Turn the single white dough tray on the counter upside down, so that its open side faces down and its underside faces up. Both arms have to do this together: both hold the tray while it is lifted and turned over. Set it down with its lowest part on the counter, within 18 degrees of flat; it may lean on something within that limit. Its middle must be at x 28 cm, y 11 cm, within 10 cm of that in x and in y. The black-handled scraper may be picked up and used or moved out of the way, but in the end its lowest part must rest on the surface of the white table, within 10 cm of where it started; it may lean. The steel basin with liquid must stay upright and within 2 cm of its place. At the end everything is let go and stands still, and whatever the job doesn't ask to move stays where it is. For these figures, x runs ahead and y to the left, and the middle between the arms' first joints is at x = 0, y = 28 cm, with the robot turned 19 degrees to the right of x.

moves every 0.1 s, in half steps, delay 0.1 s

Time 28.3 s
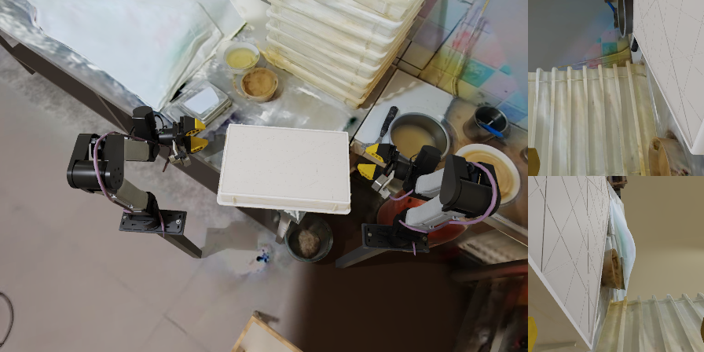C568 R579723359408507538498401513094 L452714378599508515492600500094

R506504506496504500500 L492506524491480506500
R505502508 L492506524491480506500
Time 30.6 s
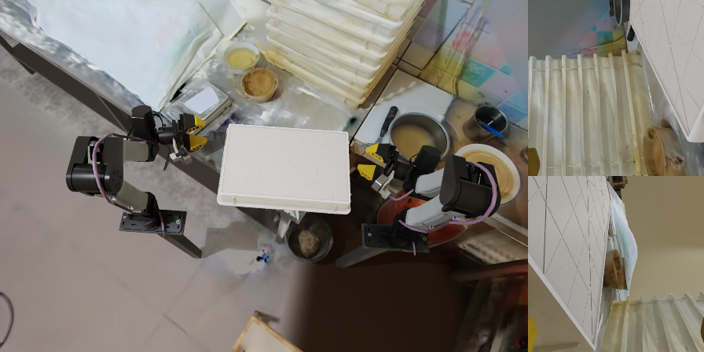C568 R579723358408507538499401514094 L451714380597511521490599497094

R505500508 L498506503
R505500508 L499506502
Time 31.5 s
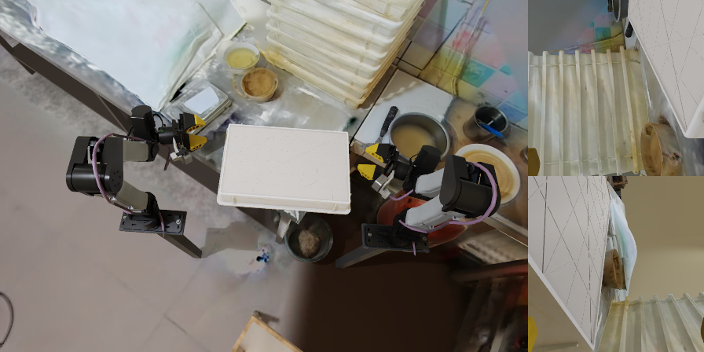C568 R579723359408507538498401514094 L451714381597512522489599496094

R506502506497506498500 L501504498
R505502508 L501504498
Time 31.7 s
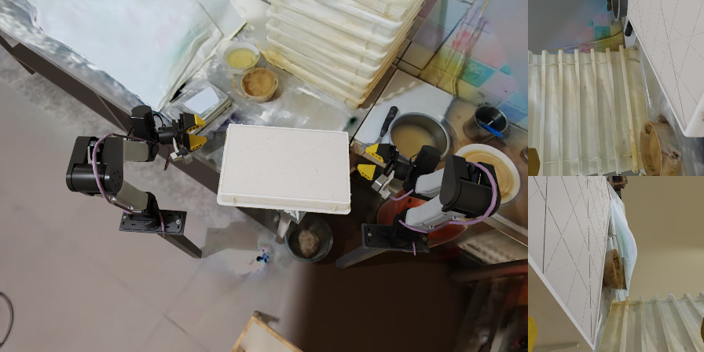C568 R579723358408507538498401514094 L451714381597512523489599496094

R506502509 L501504498
R506504509 L499504497
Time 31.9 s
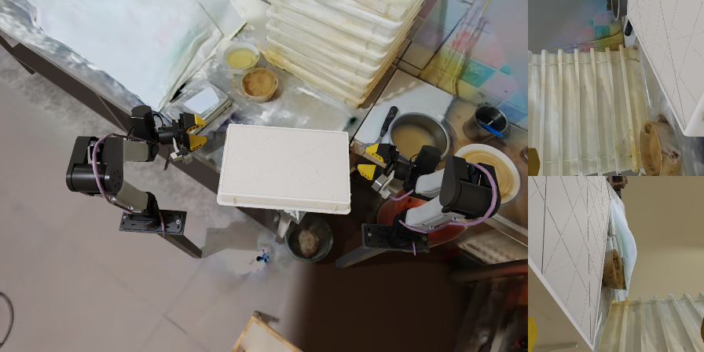C568 R579723358408507538498401514094 L451714381597512523489599496094

R506504509496506500500 L499504497
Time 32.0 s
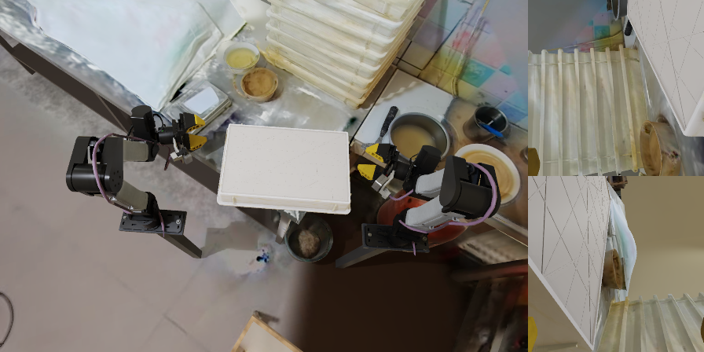C568 R579723358408507538498401514094 L451714381597512523489599496094

done
